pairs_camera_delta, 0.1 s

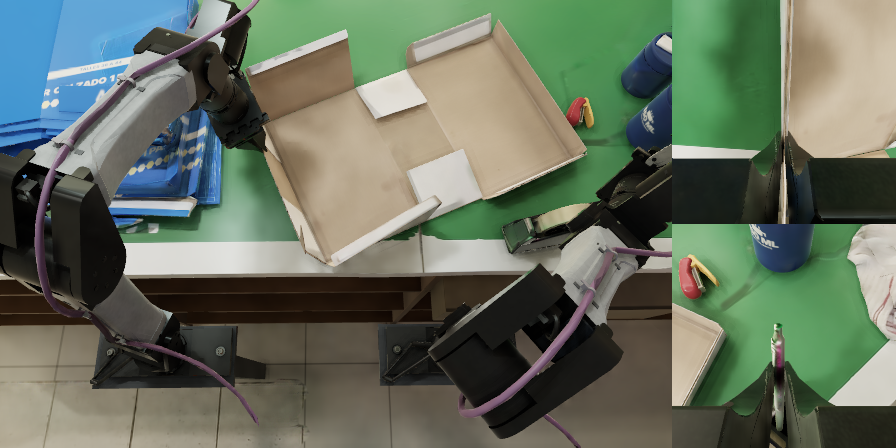R 460 -68 729, 59 -50 63, 75 63 -20, 7. L -125 -132 770, 16 10 98, 89 -44 -10, 2. Camera 796, 0 -32 -95

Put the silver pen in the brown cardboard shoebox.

R: position x=+9 y=-15 z=-15 rotation rx=-0.1 ry=+0.5 rz=+0.1 grip=-6 | L: position x=-3 y=+0 z=+1 rotation rx=+0.0 ry=-0.9 rz=-1.2 grip=-2
